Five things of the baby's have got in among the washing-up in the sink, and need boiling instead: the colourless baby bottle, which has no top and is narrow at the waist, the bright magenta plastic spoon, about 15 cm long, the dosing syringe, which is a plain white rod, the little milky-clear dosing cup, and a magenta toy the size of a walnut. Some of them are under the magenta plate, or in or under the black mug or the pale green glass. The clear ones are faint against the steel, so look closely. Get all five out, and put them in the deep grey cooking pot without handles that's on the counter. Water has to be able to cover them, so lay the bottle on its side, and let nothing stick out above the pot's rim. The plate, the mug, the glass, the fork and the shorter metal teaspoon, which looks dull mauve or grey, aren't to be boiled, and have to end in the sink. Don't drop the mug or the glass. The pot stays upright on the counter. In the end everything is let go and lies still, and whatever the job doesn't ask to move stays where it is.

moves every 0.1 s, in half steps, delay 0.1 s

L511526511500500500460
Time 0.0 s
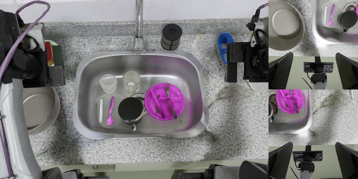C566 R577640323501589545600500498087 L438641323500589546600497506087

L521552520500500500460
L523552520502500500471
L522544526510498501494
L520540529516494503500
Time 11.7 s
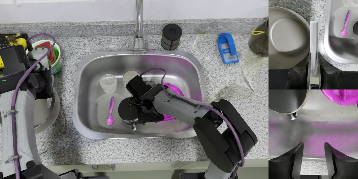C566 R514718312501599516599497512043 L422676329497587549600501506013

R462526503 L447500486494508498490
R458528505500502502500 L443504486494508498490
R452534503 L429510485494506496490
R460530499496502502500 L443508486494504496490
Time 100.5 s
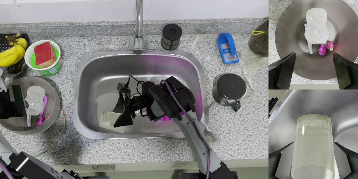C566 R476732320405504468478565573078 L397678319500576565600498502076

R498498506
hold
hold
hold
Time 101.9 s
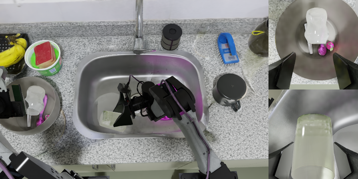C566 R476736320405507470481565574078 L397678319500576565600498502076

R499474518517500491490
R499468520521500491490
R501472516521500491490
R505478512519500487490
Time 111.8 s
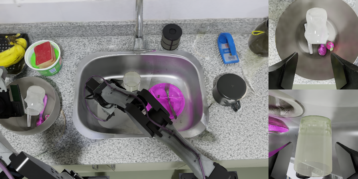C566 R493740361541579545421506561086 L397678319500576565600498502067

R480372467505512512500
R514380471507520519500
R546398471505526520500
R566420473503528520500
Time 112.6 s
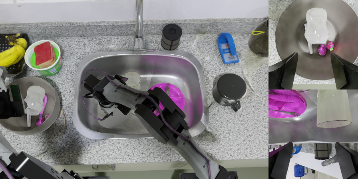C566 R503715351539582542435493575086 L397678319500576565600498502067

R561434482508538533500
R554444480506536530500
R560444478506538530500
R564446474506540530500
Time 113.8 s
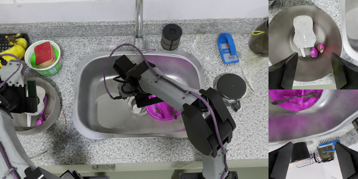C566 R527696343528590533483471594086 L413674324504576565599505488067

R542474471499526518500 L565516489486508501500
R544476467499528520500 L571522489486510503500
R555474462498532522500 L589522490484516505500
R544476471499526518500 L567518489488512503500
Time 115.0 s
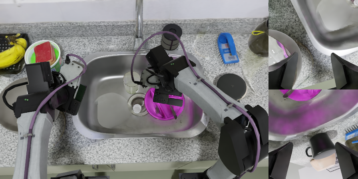C566 R547688335518594528525468591086 L448681324518584551589509455067

R532484474503524520500 L541544515500514504500
R534490470502524522500 L545554521498516504500
R544490467502528526500 L561568520496524504500
R534488476504522522500 L545558517496518504500
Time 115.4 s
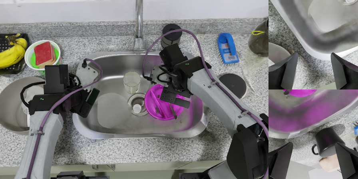C566 R554686332515595527538469587086 L457687325523585547583509444067

R529486480506522523500 L543556519498516504500
R530492478506522525500 L546560523498520504500
R540494475506526527500 L559574522496526504500
R529492482506522523500 L541562515496520504500
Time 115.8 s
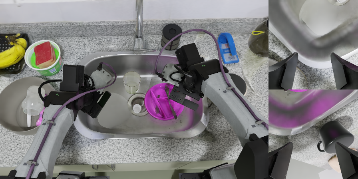C566 R561685329511596527551471581086 L465695326527587542576507435067

R525490488508520523500 L543560515498520504500
R527494486510522525500 L549562520498522502500
R541496483510526529500 L561578518494528502500
R529494490510520523500 L545564511494522502500
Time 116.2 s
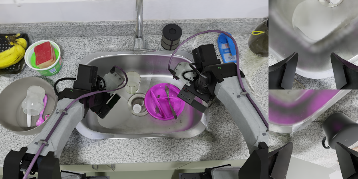C566 R568685325508596527563475573086 L472703328530588536569506428067

R524492496512518523500 L547562511496522500500
R527498494514520525500 L555560516498524498500
R541500489514524529500 L567576517494528498500
R528496496514518523500 L551558514496522498500
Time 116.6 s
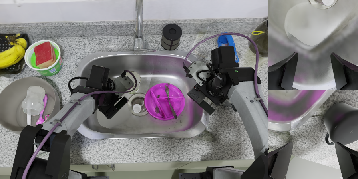C566 R575685323503596528574479564086 L478713329532590528561503420067

R526496502514516523500 L555550522500516496500
R530500502514516523500 L560548530502512496500
R546504495514522525500 L572564531500512496500
R532500498515514519500 L555554522498508496500
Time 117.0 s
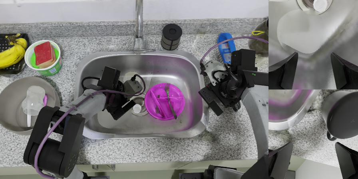C566 R583686321499595530584484552086 L486721331534591523554501416067

R532502502517512519500 L551554520498504496500
R538504505517512521500 L554556524498500498500
R550508504516518523500 L564566525
R538506507515512519500 L551558516
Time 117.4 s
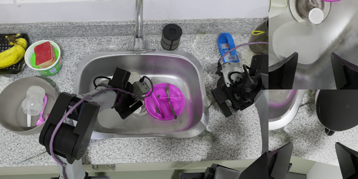C566 R591687319497594533591489540086 L494730334535591520551499414067

R527514512511506519500 L537552513
R523518516509504517500 L531544516
R525518516509506517500 L531544518
R525510518511506513500 L527544512
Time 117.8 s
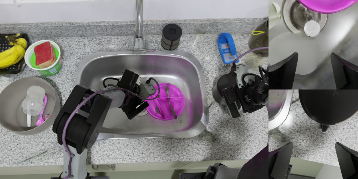C566 R597691317492594533595497532086 L499736335536591520551498414067

R521504522513502511500 L522540508
R517500521513502509500 L518536507
R516500523513500509500 L516534507
R516498523514500507500 L516532507
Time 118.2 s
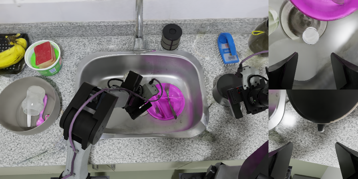C566 R599693317490594533596499529086 L502739336536591520551498414067

R518496523514500507500 L516532505
R518494523514502507500 L516534503498498504500
R514490525514500505500 L510530501
R510488525514498503500 L506526498
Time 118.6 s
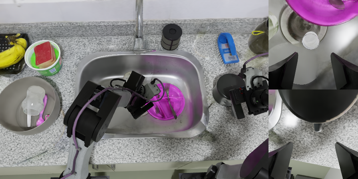C566 R601694317489594533596502527086 L504740337536591520551499414067

R506486525514496503500 L500522494
R504486524514496503500 L500522494
R504486524514498503500 L500522494
R504488522514498503500 L500522494
R505490520512498503500 L500520496
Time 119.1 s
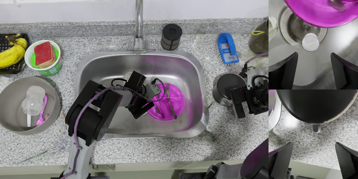C566 R601694318488593535596502527086 L504742337536591520552498414067

R503494514508498501500 L500512500
R501496508 L502504502
L502498504
hold
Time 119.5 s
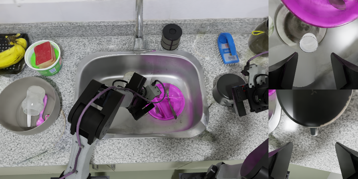C566 R602693320488591539596501528086 L504743336535592519552498415067

hold
hold
hold
R500524500498500500460 L499516510500500500494
R498544502498500500460 L499528518500500500494
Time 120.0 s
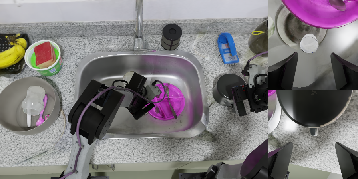C566 R602693321488591539596501528072 L504743337535592520552498415065

R498556502498500500471 L498534522
R492562495496500502494 L493534514
R492554495 L493526508
R492546497 L493522508
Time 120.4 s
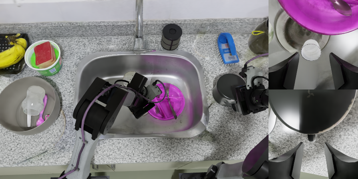C566 R603700322488591539596501528042 L505749338535592519552498415062

R492542495 L491520507
R490538493 L492518505
R489536491 L492518505
R489536491 L492516505
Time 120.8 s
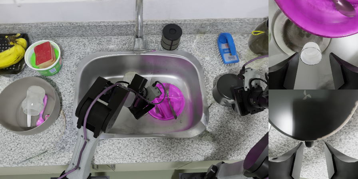C566 R603703322489591541596499528042 L505751339535592519552498415062

R487536489494500504500 L492518503
R487534489494500504500 L492514503
R485528487494500504500 L492510505
R485522487494500504500 L492506505
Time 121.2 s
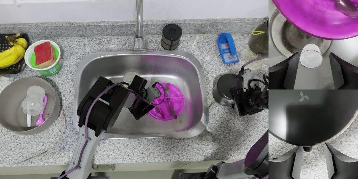C566 R604706323489591541596499528042 L505753339535592519552498415062

R485520487494500504500 L492504505
R485520485494500504500 L490504503
R483520485494500504500 L490506501
R485516487494500504500 L490506501
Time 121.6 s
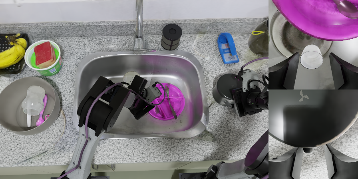C566 R602707322488591539596501529042 L505753339535592520552498415062

R490510493 L490504501
R498504496 L492502501
R500502496
hold
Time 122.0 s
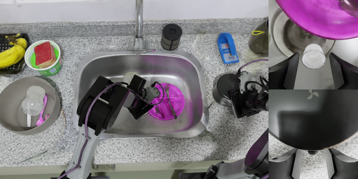C566 R602708322487591539596501529042 L504754340535592520552499415062

hold
hold
R500500498500502500460 L500500496500500500460
R500500498500502500460 L500500498500500500460
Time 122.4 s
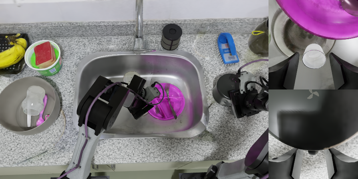C566 R601708321487591538596502529024 L504754340535592520552499415046

R500500498500502500476 L500500496500500500460
R500500498498502500492 L500500496500500500463
R500500498498502500492 L500500496500500500463
R500500498498502500492 L500500496498500500463
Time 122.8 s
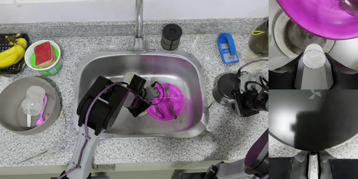C566 R602708322487591539596501529009 L504754340535591520552499415039

L498500496
L498500496
L498500496
L498502496
L498502496
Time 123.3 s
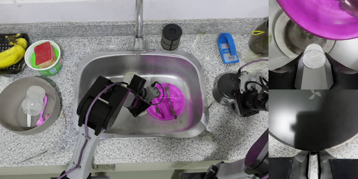C566 R602708322487591539596501528009 L504754340535591520552499415039

L498500496
L481478491
L463454483
L455438483500500500490
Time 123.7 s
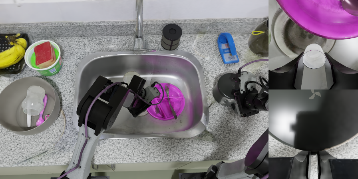C566 R602708322487591539596501528009 L502754338534592519552498415039

R500470500 L447400490500492498490
R500440500 L444370496500486496490
R486414501 L434354493498478496490
R470394506 L427354483494474498490
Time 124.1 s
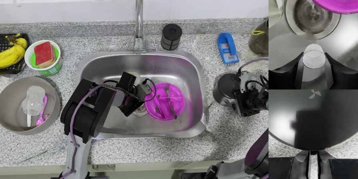C566 R602705320488593534596503526008 L492737339533591524559500419039

R443402514512492499492 L434380471488474499490
R428412525520486497492 L441404462484474501490
R420426530524484496492 L447418458482474501490
R440444528522488498492 L460436467486480501490
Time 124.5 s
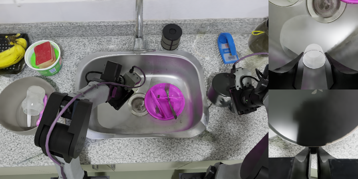C566 R591697320487594532595502531008 L482722337530592525569498427039

R438460524522488498492 L462426475492478501490
R432468523522486500492 L457416483494476502490
R424468527524484498492 L449402488496472502490
R437462536528486498492 L458412497500476502490
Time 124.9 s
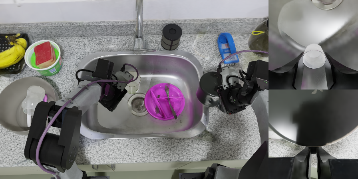C566 R579696318485594530592503538008 L475713333527593523576494435039

R441464544532486500492 L457416489498476504490
R438468550534484500492 L453420481494476504490
R428472553536482501492 L441410478492472503490
R438470552536482503492 L453420483496476504490
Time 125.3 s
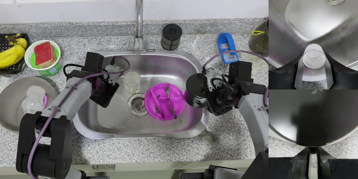C566 R567698318482594530588502548008 L467703333523594525584494446039

R438472554536484503492 L451420478496476506490
R436478558538484505492 L448422470494474506490
R423484561538480505492 L436414469492470505490
R434478557535482509492 L448424476496476506490
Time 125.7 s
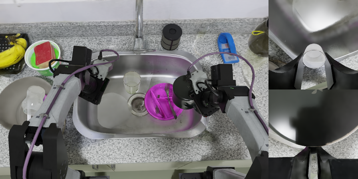C566 R559700318480593530584500554008 L460695331519595524589494455039

R438486560533482508492 L446426472494476506490
R435498562531482508492 L442430464492476505490
R426514559528478508492 L429424461491472507490
R434508553523480510492 L444432466493476508490
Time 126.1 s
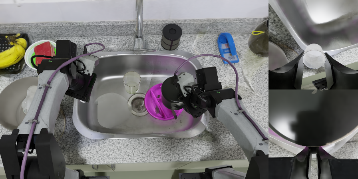C566 R550705319477592531579499562008 L450688329514596522594494466039

R438512554523482510492 L445436462493478508490
R436514556525480512492 L439440458492478505490
R426526555523478512492 L425436455491474507490
R434516549521480512492 L441444462493480508490
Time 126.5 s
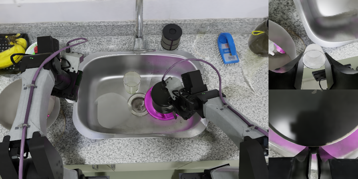C566 R543712319475593526573500569008 L440682326510597520598495479039

R434516549521480512492 L441452460491484507490
R430518549521480514492 L435460455490484505490
R420528546519478513492 L419462454490482505490
R431520543517482513492 L437470461492486505490
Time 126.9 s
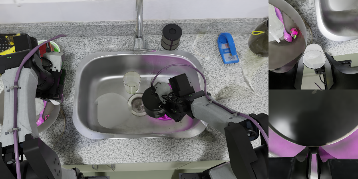C566 R536721319474594522566501575008 L428677322505598519600496491039

R429518541517482513492 L438484464490490505490
R421518544519482513492 L436494463488490503490
R411522546519482515492 L422498462488486503490
R418512546519484515492 L434496469492490505490
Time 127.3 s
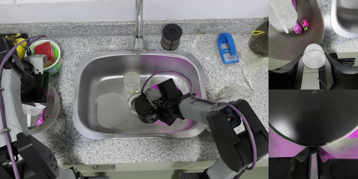C566 R529730316474595515560504580008 L417677317503599516600497500039

R422500557521490518492 L448496472494496504490
R423490565525494518492 L457496479496502504490
R421488567525496520492 L457498481
R425488561523496518492 L463500485
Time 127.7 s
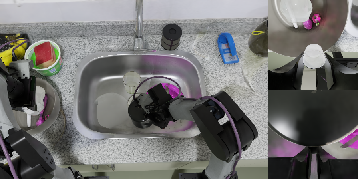C566 R524735315474596514557504582008 L409678314502599514600498504039

R434486555521496518492 L469496490
R440484554521496518492 L472494494
R442482554521496518492 L474494496
R444482554521496518492 L476494498500502502490
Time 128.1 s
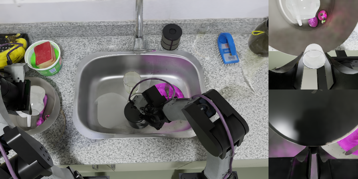C566 R521737315474596514557504582008 L406680312502599513600497503039

R442482556521496518492 L476492500
R442482554521496518492 L474492500
R444478554521496518492 L480490499
R448474554521496518492 L486490501
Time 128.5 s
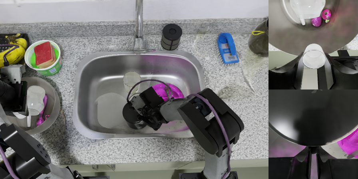C566 R519739315475596514557504582008 L403681311502599512600497503039

R452472555521496518492 L490488503
R454472555521496518492 L492488503
R454472555521494518492 L492488503
R458474549519494517492 L492488503
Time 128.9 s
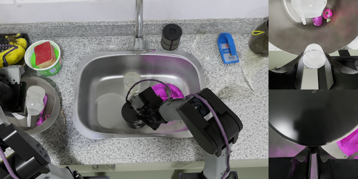C566 R517738317473595516558502582008 L402680311502599512600497503039

R467480536513494513492 L494490502
R481486519507496509492 L496494500
R489492507504496506492
R494496502
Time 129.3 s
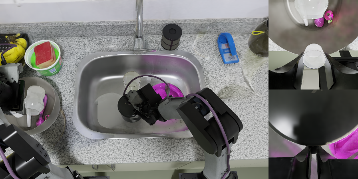C566 R514736322469592522557500582008 L401679312501599514600499502039

R496496500 L502500496
R498496498 L504500496
L504500496
L504500496
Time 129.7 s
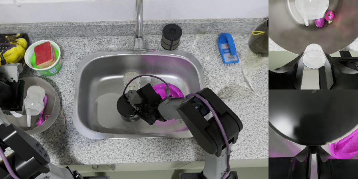C566 R513736322467592521556501583008 L401679312501599514600499502039

L504500496
L502500496
hold
hold
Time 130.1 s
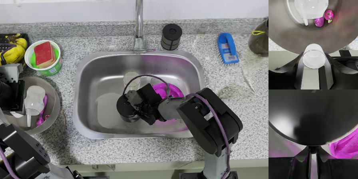C566 R513736322467592521556501583008 L402679312501599513600498502039

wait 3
R502510498 L496530500
R502522498502500502492 L494560498
R500526498 L492570499
R500534498502500504492 L487580507
R500540498 L483580517507500509490
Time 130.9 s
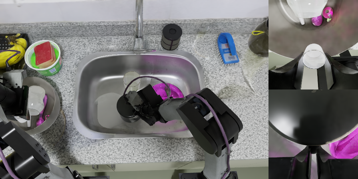C566 R512737322465591523556500583008 L403687309504599510600496503039

R500546496500500502492 L485584517507500509490
R504546494 L483564519508500507490
R507544492498500500492 L482552521509500509490
R507540492 L482548521509500509490
